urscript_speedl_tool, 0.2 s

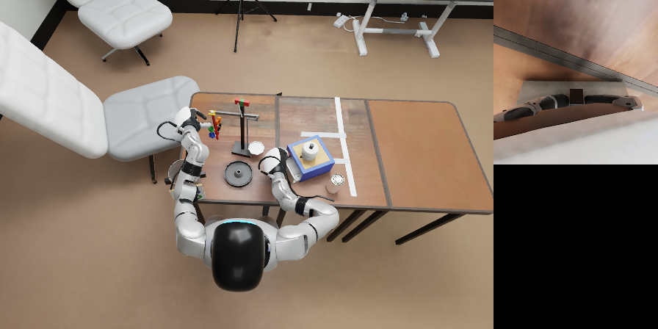R 158 1022 557, 44 86 24, -42 -4 91, 16, tips -19 121 167, -20 147 171, -20 111 95, -39 113 88, -57 125 83. L -157 866 683, 62 66 43, -57 0 82, 23, tips 5 117 169, 5 152 171, 13 112 98, 34 115 95, 53 125 92. Camera 1067, 0 87 49, 100 0 0

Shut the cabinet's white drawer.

speedl(in_tool([-0.035, 0.001, 0.021, 0.00, -0.08, -0.01]), a=5) # right
rq_move(255) # right
set_thumb([0.000, 0.000, 0.000]) # right
set_index([0.000, 0.000, 0.000]) # right
set_middle([0.000, 0.000, 0.000]) # right
set_ring([0.000, 0.000, 0.000]) # right
set_little([0.000, 0.000, 0.000]) # right
speedl(in_tool([0.000, 0.000, 0.000, 0.00, 0.00, 0.00]), a=5) # left
rq_move(192) # left
set_thumb([0.000, 0.000, 0.000]) # left
set_index([0.000, 0.000, 0.000]) # left
set_middle([0.000, 0.000, 0.000]) # left
set_ring([0.000, 0.000, 0.000]) # left
set_little([0.000, 0.000, 0.000]) # left
